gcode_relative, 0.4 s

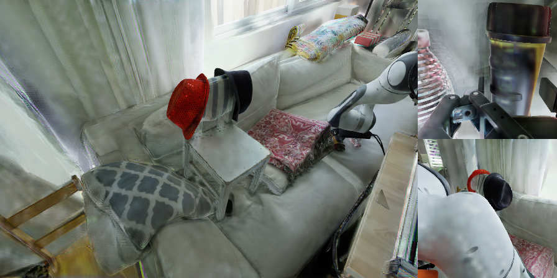R 337 -547 3, 13 -18 -97, 84 54 2, 67. Camera 269 573 884, 52 -51 -69, -74 -67 -7

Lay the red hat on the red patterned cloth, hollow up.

G91 G1 X-1.0 Y2.2 Z12.8 A0.3 B0.4 C0.0 S77.4
